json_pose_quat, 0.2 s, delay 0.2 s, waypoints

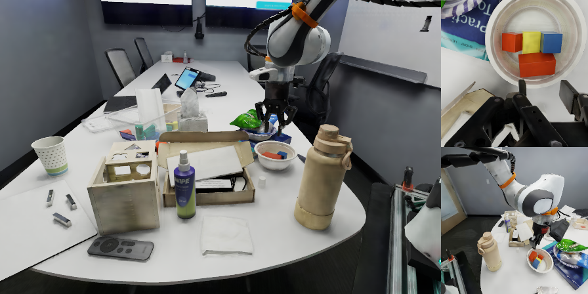R 464 -147 146, -4 2 -100, -100 -1 4, 43. Camera 189 562 449, 51 -74 -45, -82 -58 2
{"arm": {"position": [0.464, -0.147, 0.146], "rotation": [0.006, 0.709, -0.705, -0.020], "gripper": 0.043}}

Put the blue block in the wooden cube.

{"arm": {"position": [0.438, -0.181, 0.130], "rotation": [0.019, 0.719, -0.694, -0.021]}}
